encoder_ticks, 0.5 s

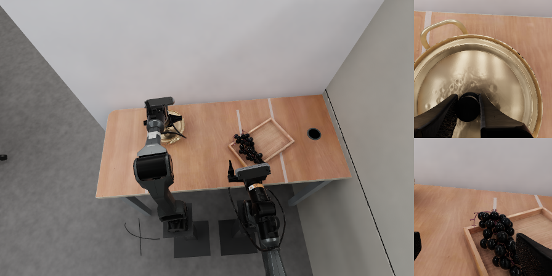R joints 3 6 0 12 20 -13, 177 -121 131, 93 14 -34, 16 -99 2, 100. L joints 4 96 -66 1 42 -2, 388 201 95, 38 5 -92, 11 -99 0, 23. Camera -161 18 995, 46 0 -89, -4 -100 -2
2086,2112,2053,2180,2275,1902,100,2098,3136,1301,2064,2525,2029,23

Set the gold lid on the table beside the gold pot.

2090,2316,1873,2289,2377,1969,70,2149,3102,1199,2032,2666,2109,0
